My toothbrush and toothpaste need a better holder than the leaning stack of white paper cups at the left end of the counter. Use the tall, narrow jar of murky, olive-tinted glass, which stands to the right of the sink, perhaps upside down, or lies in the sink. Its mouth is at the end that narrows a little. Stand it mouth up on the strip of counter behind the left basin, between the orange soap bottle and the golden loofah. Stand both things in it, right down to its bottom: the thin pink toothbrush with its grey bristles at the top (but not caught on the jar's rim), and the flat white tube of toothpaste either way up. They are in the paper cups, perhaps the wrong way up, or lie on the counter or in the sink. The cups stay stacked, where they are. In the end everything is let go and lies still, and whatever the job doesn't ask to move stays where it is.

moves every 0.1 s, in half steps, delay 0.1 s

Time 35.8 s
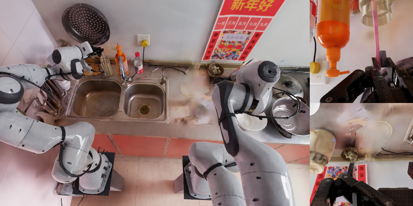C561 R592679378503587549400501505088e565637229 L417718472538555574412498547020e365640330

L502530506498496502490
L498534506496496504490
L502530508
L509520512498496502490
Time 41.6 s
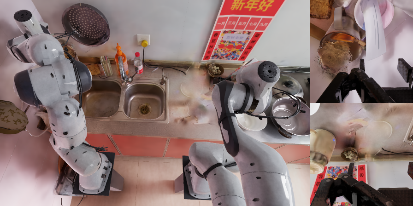C561 R592679378503587549400501505088e565637229 L342702446474593528421497439058e425618334

hold
L496520506500498502500
L493538512
L487550517500496504500
L487546519
L487534515
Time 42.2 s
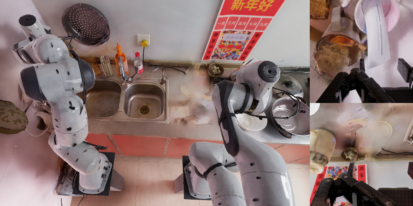C561 R592679378503587549400501505088e565637229 L340711449473592527422496438058e426620339

L487530513
L490522509
L492518508
L494508506498498502460
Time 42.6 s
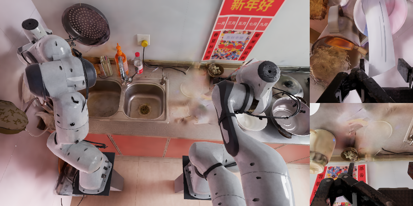C561 R592679378503587549400501505088e565637229 L339716450473592528422496438058e425623343

L496502504498498502460
L500498502500500502460
L498500500500500500460
L498500498500500500460
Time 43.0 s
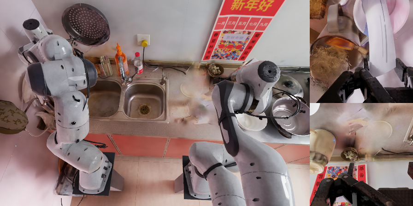C561 R592679378503587549400501505088e565637229 L338717451472592527422495437047e426624344

L500500500500500500460
L502484500502500504490
L502468502506500508490
L504454498511502509490
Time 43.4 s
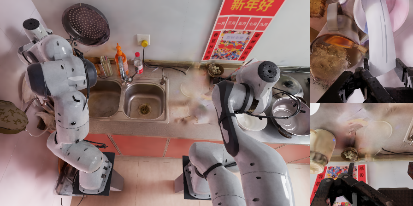C561 R592679378503587549400501505088e565637229 L338713452470591529422495437047e426622342

L502452496511504509490
L504446496513506509490
L508440500515506511490
L510440497515510511490
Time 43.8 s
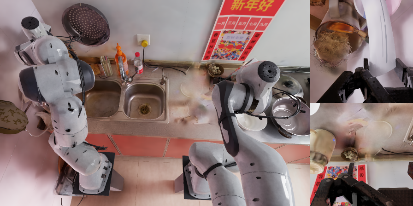C561 R592679378503587549400501505088e565637229 L339701452465585539420495440047e425618333

L510440497515512511490
L508446498515510509490
L508458498510510507490
L504480500504504506490
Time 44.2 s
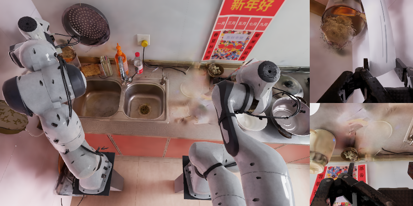C561 R592679378503587549400501505088e565637229 L341690452463578550415494447047e422613324

L500494500
hold
hold
hold
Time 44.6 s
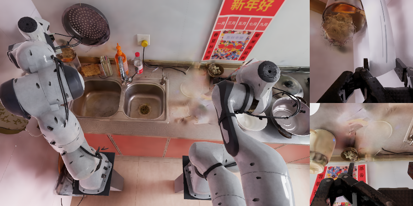C561 R592679378503587549400501505088e565637229 L341689452462578551415494447047e420612321

hold
L520498503502510498490
L541496508502520496490
L561496511504530492490
L540496506502522494490
L567494512504528494490
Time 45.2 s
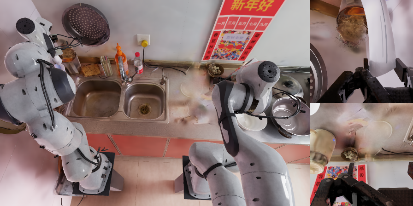C561 R592679378503587549400501505088e565637229 L350688454474578557408498461047e417611317

L587498517508538496490
L559500511508528496490
L554504507508528496490
L577506516512538497490
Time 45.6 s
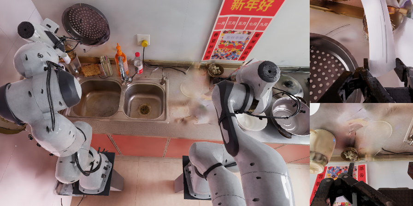C561 R592679378503587549400501505088e565637229 L364689456489576564401501483047e421611316

L610508524520546495490
L601514518524542499490
L593512517524542497490
L597512521528542498490
